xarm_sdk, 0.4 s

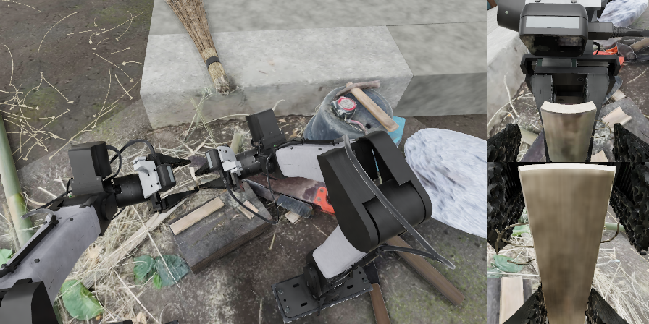R 272 -15 191, 10 96 -25, 95 -1 32, 28. L 258 3 238, 9 -97 -24, -94 -1 -33, 62. Camera -100 7 795, 53 -18 -83, -32 -95 0
right.set_servo_cartesian([272.1, -14.9, 190.8, 128.0, -65.8, 138.8])
right.set_gripper_position(249)
left.set_servo_cartesian([257.6, 3.0, 237.9, -126.2, -65.6, -140.8])
left.set_gripper_position(561)

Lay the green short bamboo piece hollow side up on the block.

right.set_servo_cartesian([265.9, -37.0, 192.9, 133.9, -63.3, 128.6])
right.set_gripper_position(206)
left.set_servo_cartesian([258.3, 47.8, 238.5, -126.7, -66.8, -133.1])
left.set_gripper_position(619)
